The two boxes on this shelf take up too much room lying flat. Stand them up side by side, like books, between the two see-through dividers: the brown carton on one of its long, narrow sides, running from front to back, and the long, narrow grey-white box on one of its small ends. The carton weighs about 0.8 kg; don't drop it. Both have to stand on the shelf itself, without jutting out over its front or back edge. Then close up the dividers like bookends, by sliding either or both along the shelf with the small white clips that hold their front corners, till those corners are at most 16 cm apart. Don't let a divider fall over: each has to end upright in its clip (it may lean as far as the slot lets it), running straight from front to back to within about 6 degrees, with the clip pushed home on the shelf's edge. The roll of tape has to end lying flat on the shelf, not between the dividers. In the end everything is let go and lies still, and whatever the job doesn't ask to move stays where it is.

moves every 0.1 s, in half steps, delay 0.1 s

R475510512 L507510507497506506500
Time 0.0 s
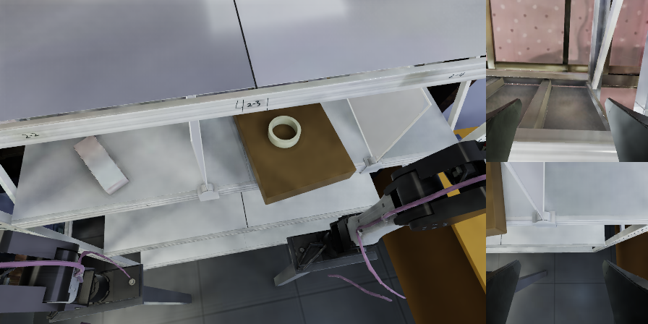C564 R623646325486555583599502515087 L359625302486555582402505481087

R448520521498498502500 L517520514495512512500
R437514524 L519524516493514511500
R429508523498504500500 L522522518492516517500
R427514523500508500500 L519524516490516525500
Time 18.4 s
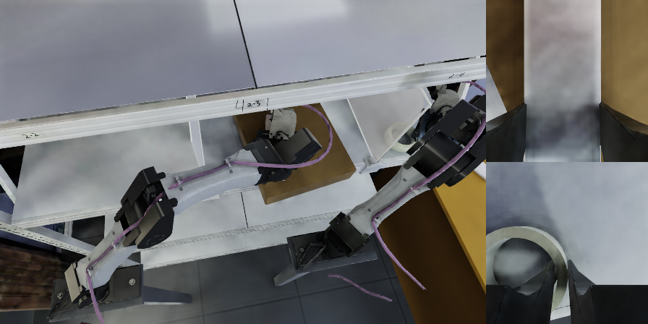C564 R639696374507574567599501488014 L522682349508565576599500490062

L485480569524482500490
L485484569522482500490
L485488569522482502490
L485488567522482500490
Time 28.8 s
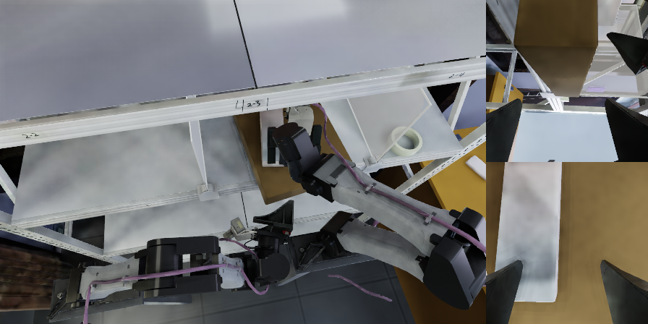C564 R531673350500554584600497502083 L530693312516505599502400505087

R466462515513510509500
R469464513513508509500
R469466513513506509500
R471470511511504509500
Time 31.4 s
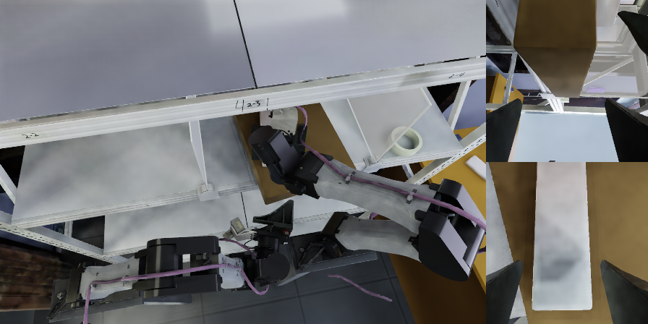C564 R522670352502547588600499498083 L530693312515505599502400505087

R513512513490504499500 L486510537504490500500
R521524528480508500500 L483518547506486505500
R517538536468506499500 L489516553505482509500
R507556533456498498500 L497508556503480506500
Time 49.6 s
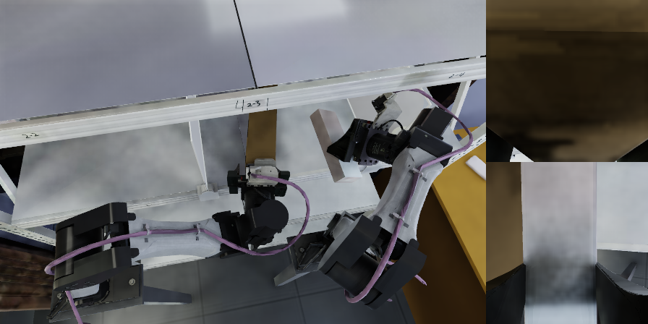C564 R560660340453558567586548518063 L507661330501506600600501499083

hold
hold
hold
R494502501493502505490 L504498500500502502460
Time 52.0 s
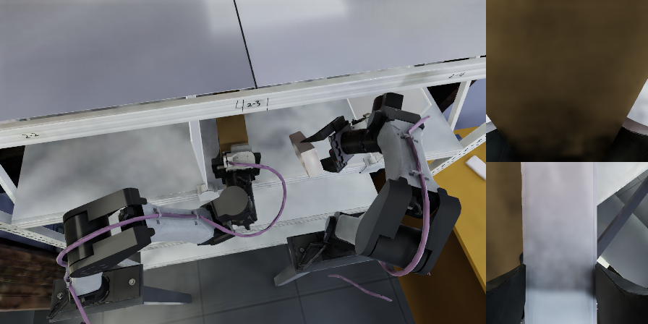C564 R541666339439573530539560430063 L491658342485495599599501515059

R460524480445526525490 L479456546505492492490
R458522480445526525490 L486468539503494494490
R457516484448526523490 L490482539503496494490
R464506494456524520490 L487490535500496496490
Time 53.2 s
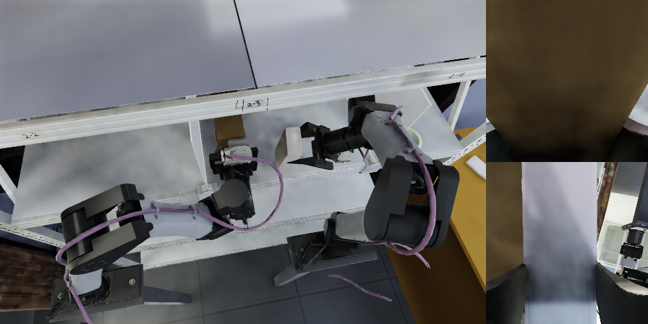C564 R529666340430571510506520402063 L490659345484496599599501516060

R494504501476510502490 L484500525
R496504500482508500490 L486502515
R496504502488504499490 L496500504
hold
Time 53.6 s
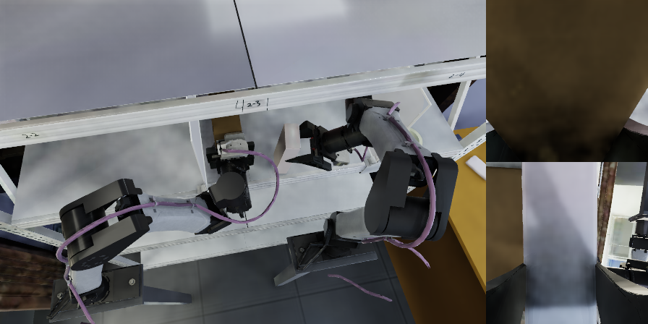C564 R528666341430571506501510401063 L488660349484495599599501516060

R498502498 L498498496
R498504496 L498496496
R498504496 L498496496
R498504498 L498496496
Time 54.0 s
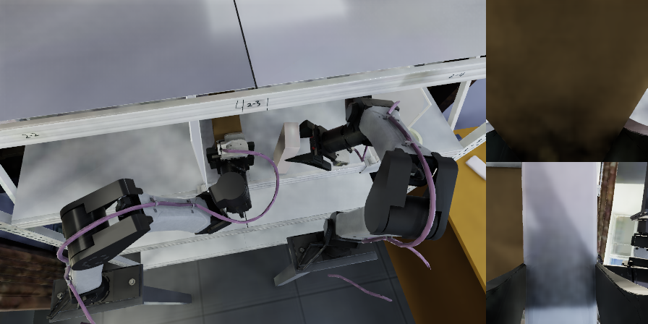C564 R528666341430571506500508400062 L488660349484495599599501516060

R500504498 L498496496
L498496496
L498496496
L498496496
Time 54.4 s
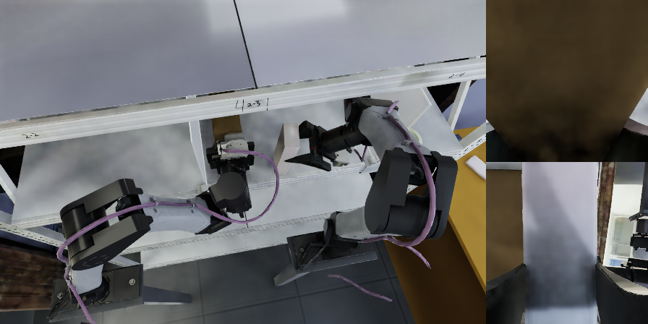C564 R528666340430572505501508400062 L488660349484495599599501516060

L498496498
L498496498
L500486498498498498515
L504474498499500494515
L504472498499502490513
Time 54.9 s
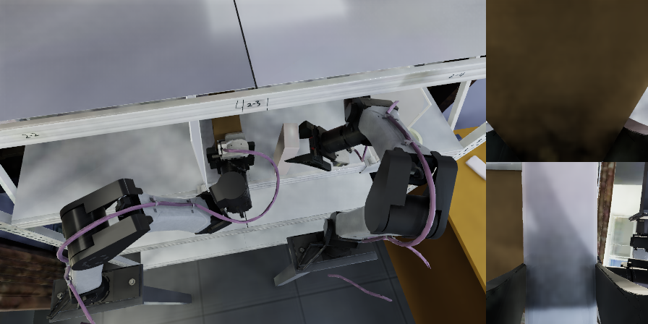C564 R528667340430572505501507400062 L487660349482497598598504518067

L514466501502508482500
L530474477500514480500
L547480450500518480500
L545482454502518478500
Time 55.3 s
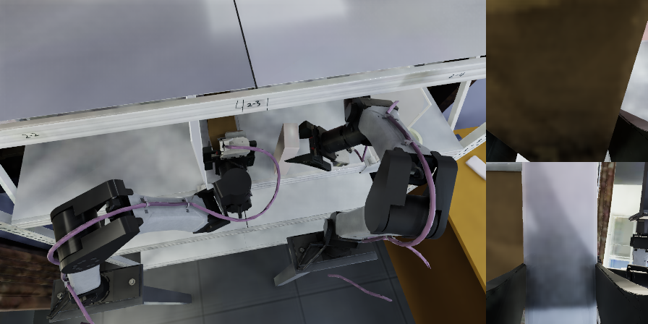C564 R528667340430572505501507400062 L486660347480500598598509520074

L550480443500518478500
L544480438496516480500
R488508495498498502490 L547474426493518471500
R477516490496496504490 L552466419494518461500
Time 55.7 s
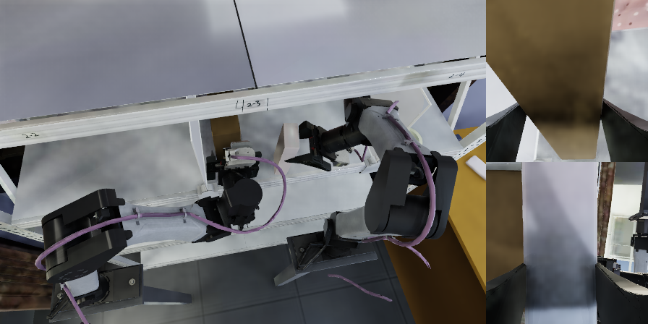C564 R528667340430572505501507400062 L488661339483504599598514516074

R465520487491496505490 L542468416491520453500
R459522484489496505490 L535476411487522448500
R466520483487498505490 L535482431487520446500
R465518487487500505490 L520496444487516446500
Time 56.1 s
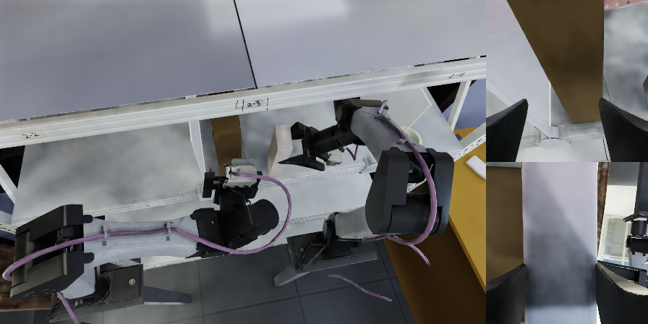C564 R523668340430572501506508400062 L487659326488511599598518510074

R465516491489500505490 L495514451484512456500
R459516490489498505490 L473530449479512468500
R471514489489500505490 L484534456483512472500
R468510497491498505490 L477534464483508472500
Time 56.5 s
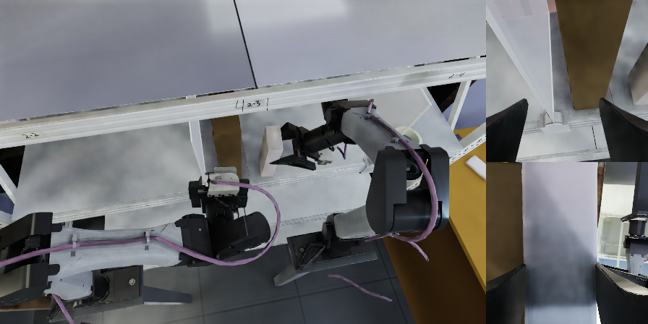C564 R517669340430571499509507401062 L482659320491515598599509508074

R463504506495498506490 L459532464482506476500
R457498512499496506490 L445532464480504478500
R461496512500496504490 L441528470482500476500
R466498515 L440530474482498476500
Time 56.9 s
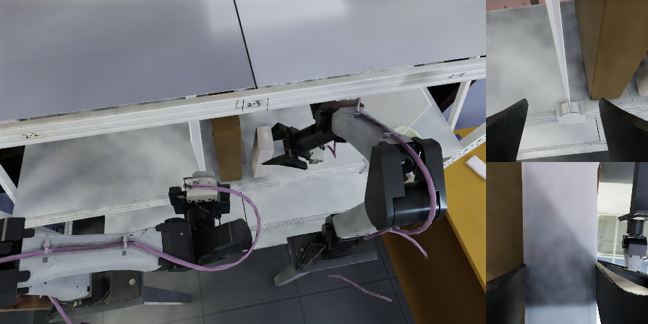C564 R512670341430571496513507401062 L472660317490519598599508509074

R471502511500498504490 L444534478482496478500
R477502510 L456532480482496478500
R481502508 L464534482484496480500
R485502509500500504490 L472538483484498482500
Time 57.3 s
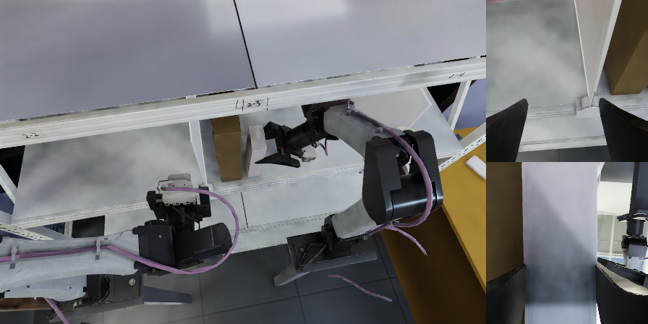C564 R508671342429571494515507401062 L461661315488523597599506511074

R487504509 L476538482483500484500
R489504507500498502490 L479536484485500488500
R489500507 L483534484485500488500
R491498507 L485534485485500490500
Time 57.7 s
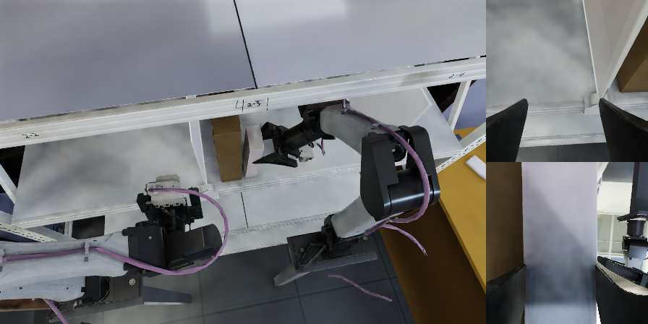C564 R506673342430571493516506401062 L457663314487524596599505513074

R491498505 L485532485485500488500
R491504505 L491530485487500489500
R493510505 L497528488487500489500
R496510504 L499528488487500489500
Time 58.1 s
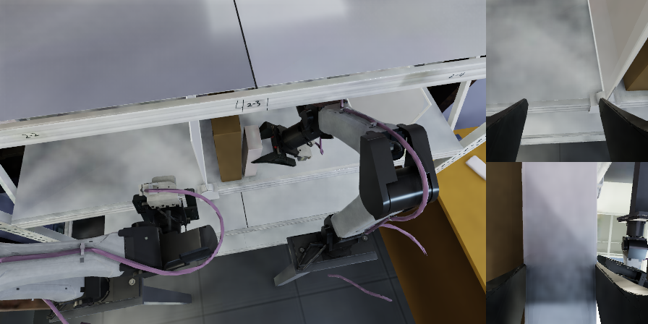C564 R505673343429570493517507402062 L455664313486525596599505513074

R498508498 L501528488487500489500
R498506496 L501528488487500489500
R498504496 L503526488487500489500
R498504496 L503524490489502491500
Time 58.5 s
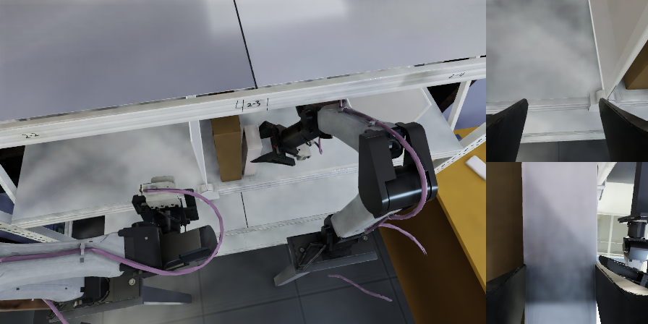C564 R505674344429570493516507402062 L455665313486527595599504513074

R498506496 L503518492493502493500
R498506496 L500510496496502496500
R501506494
R501506492
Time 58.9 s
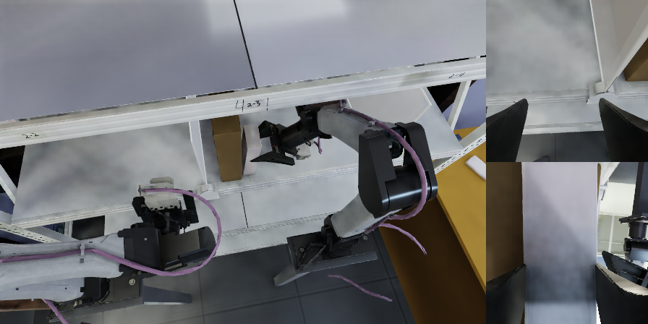C564 R505674344429570494516508402062 L455667312488531594599501513074

R501504494
R501504494
R500502496
hold
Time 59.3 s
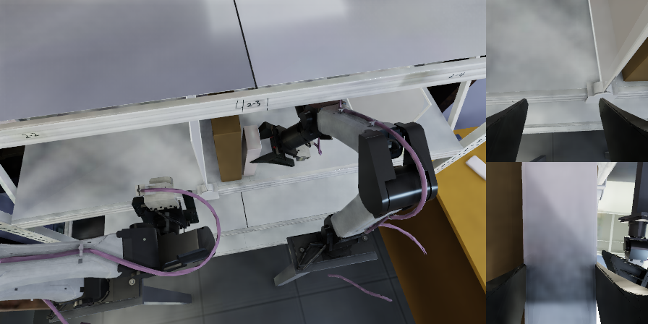C564 R505674343429570493516507402062 L455667312488532594599500513074

hold
hold
R500500500500500500525
R500500500500500500525
R500500500500500500522
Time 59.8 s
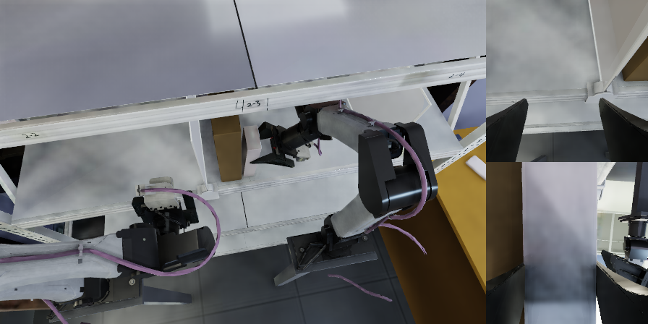C564 R505674343428570493516507401075 L455667312488532594599501512074

hold
hold
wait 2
R501502508506500499500
R500502516512500497500
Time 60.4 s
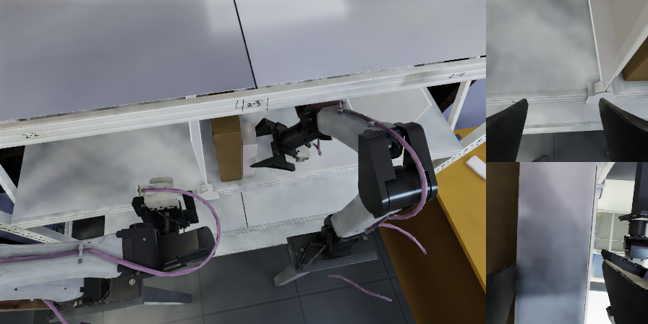C564 R504674343428569493516506401086 L455667312488532594599501512074

R508514517511502489500
R517526514508504481500
R531542513505506468500
R543552512506508460500
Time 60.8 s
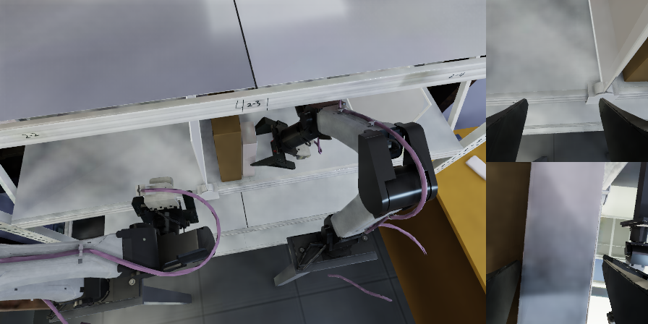C564 R505675345431572496515510402086 L455667312488531594599501512074

R553558513505510452500
R559560514505510448500
R577540512519508454500
R593520511530504461500
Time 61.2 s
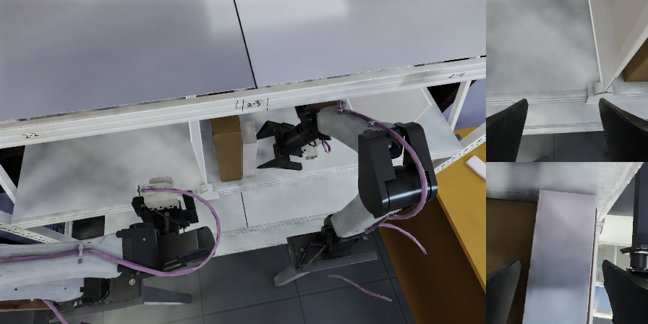C564 R511683346446584500513509401087 L455667312488531594599501512074

R586502508533500471500
R588494505539494472500
R587496494539486468500
R594496489542482464500
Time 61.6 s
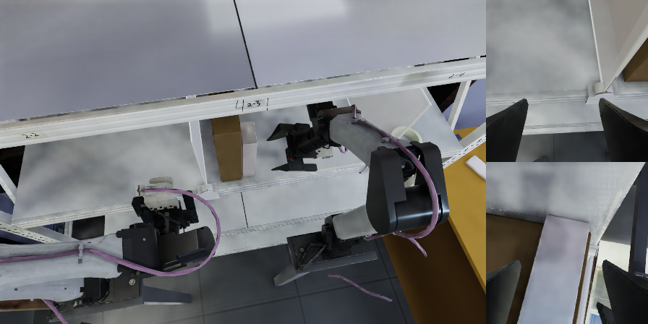C564 R522683346457589513514521403087 L455667312488531594599501512074

R595492491544480460500
R596494487542478458500
R596492487540478458500
R594492487539478456500
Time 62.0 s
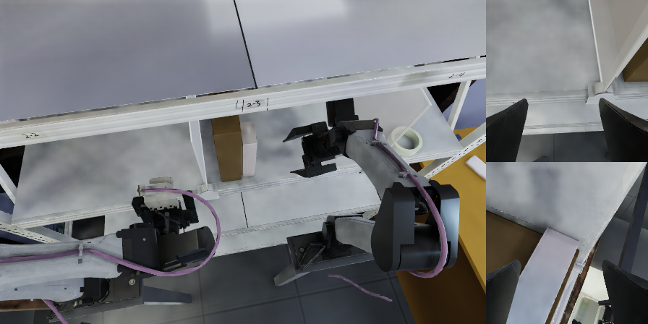C564 R535681344468590531526539412087 L455667312488531594599501512074

R592492485539478456500
R588492485537478453500
R586490484537480453500
R582486484535480453492
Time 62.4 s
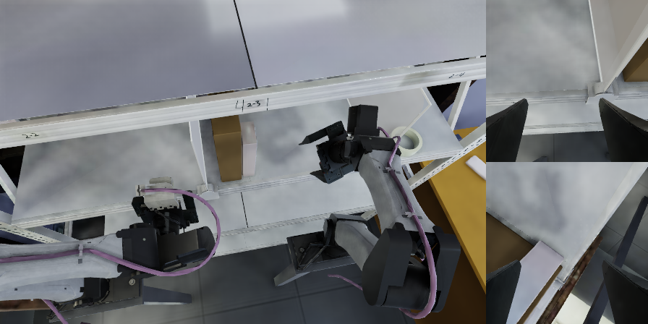C564 R547679342480586547541551424087 L455667312488531594599501512074

R580484484537480453492
R574482485535480453490
R570480487535480453494
R565478490535480453492
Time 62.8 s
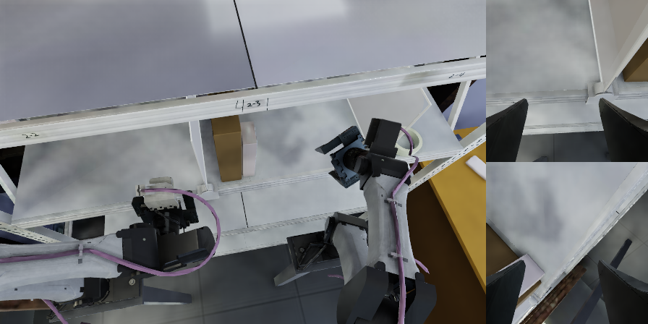C564 R559677339493578562556555438076 L455667312488531594599501512074

R563478492535480455494
R563478494533478455491
R564476498531478453494
R568480501529476455492
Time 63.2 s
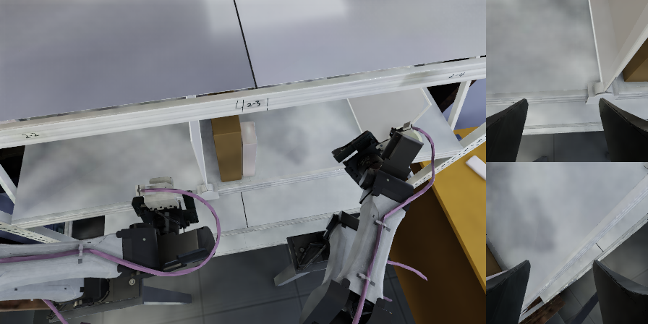C564 R570673339505564576570552451065 L455667312488531594599501512074

R574484501526476456495
R576482499526476458492
R574480499526474458494
R546484501521476468500
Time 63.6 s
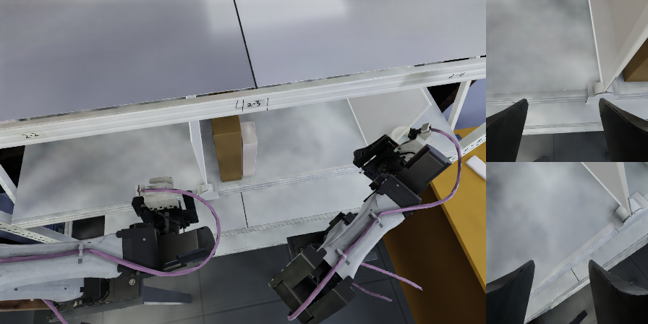C564 R584670339514550585582543462056 L455667312488531594599501512074

R542480498523476468500
R553472497527478467500
R565464494532478463500
R559460494532474461500
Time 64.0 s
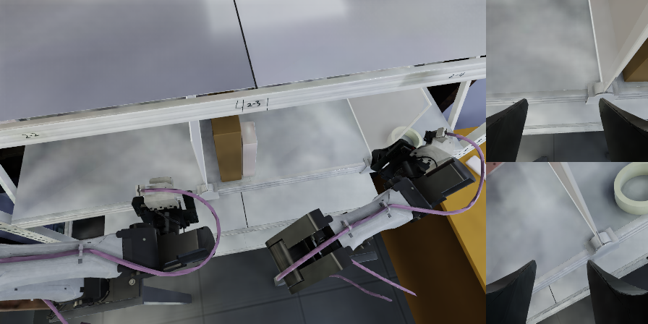C564 R595666339515536592590533473054 L455667312488531594599501512074

R549456497534470459500
R542450500534468459500
R527458517532462463500
R515464530528460465500
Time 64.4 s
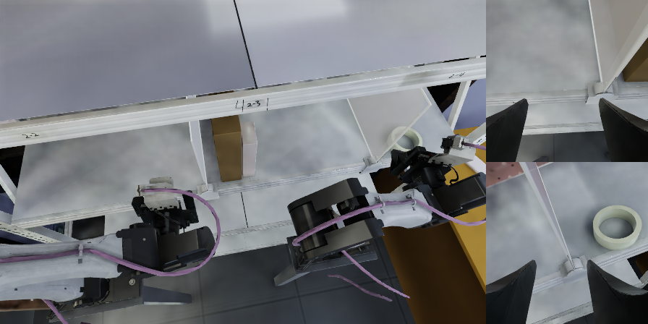C564 R606661339509518598598517488054 L455667312488531594599501512074

R496478542520462478500
R479492546511468489500
R474500544506476499500
R480504536504484502500
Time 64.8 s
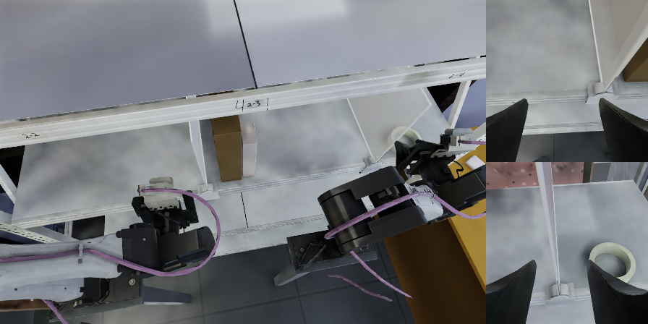C564 R607658345493507600600501507054 L455667312488531594599501512074

R488508523499492508500
R492512517497496510500
R498506518
R504506518
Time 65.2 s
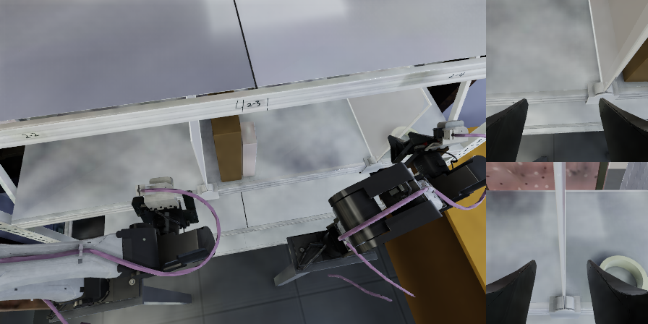C564 R603658351484505599599500516054 L455667312488531594599501512074

R506504519
R508506519500506504500
R508506519500506504500
R509510515497506508500
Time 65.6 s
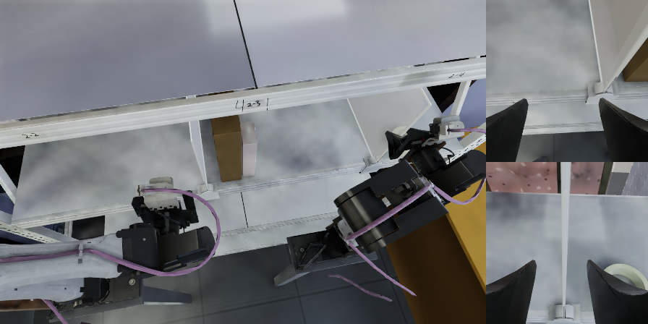C564 R602658354481504598598498519054 L455667312488531594599501512074

R509510509495508508500
R512506505498508504500
R514502503498508502500
R512504501498506502500
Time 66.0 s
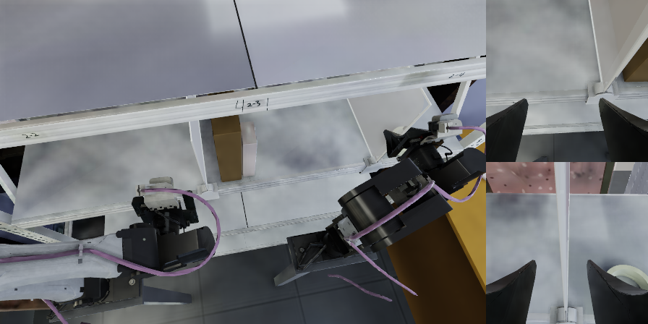C564 R602659355482504598598501518054 L455667312488531594599501512074

R512502501498506502500
R512502501498506502500
R512502501
R510500501
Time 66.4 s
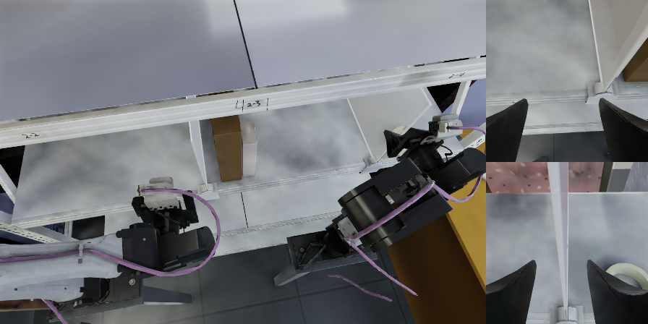C564 R602659355483505598599502517054 L455667312488531594599501512074

R508498501
R506496501
R504496500
R504494500
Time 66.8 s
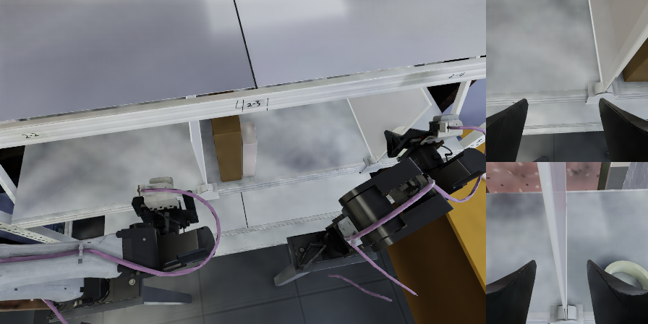C564 R603660355484505599599503516054 L455667312488531594599501512074

R504494500
R504494500
R502494502
R500496502
R500498500
hold
R498494500502500496460
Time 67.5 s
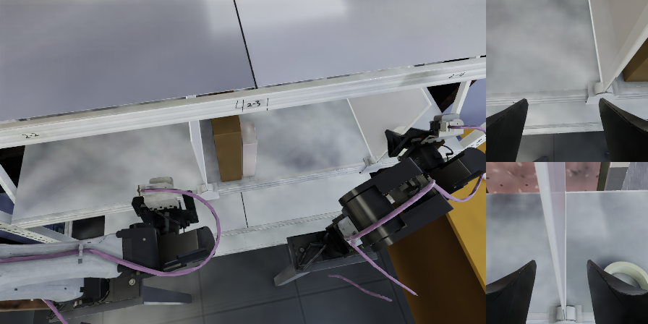C564 R603659355484505599599502516054 L455667312488531594599501512074

R496490500503500494460
R496490500502500496464
R496492498502500496485
R498496500
